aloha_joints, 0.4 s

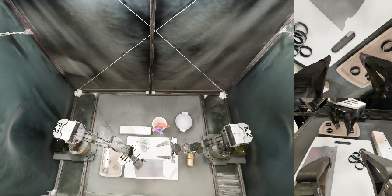R joints 7 3 62 4 -54 -5, -42 -54 132, -7 98 -21, 99 9 6, 52. L joints -12 6 24 1 61 29, -60 128 76, 0 1 -100, -74 67 0, 53. Camera -219 15 1234, 45 1 -89, 2 -100 0
[-0.207, 0.109, 0.413, 0.021, 1.057, 0.515, 0.81, 0.117, 0.059, 1.084, 0.075, -0.938, -0.088, 0.80]

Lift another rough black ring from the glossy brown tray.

[-0.351, 0.020, 0.548, 0.020, 1.009, 0.266, 0.83, 0.085, 0.191, 1.066, 0.080, -1.188, -0.038, 0.80]
